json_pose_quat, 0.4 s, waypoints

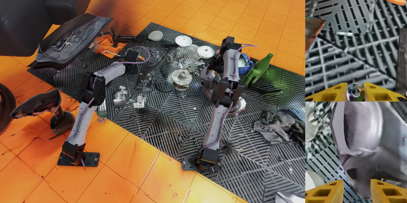R 527 -415 125, 30 2 -95, -39 -91 -15, 28. L 590 103 43, 64 4 -76, 2 -100 -4, 17. Camera -173 -49 848, 54 0 -84, 3 -100 2
{"right": {"position": [0.527, -0.415, 0.125], "rotation": [0.044, -0.965, 0.211, -0.147], "gripper": 0.028}, "left": {"position": [0.590, 0.103, 0.043], "rotation": [0.020, -0.939, -0.002, -0.343], "gripper": 0.017}}

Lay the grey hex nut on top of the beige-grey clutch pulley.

{"right": {"position": [0.534, -0.357, 0.157], "rotation": [0.031, -0.966, 0.183, -0.181], "gripper": 0.029}, "left": {"position": [0.618, 0.152, 0.069], "rotation": [0.006, -0.932, -0.005, -0.363], "gripper": 0.010}}
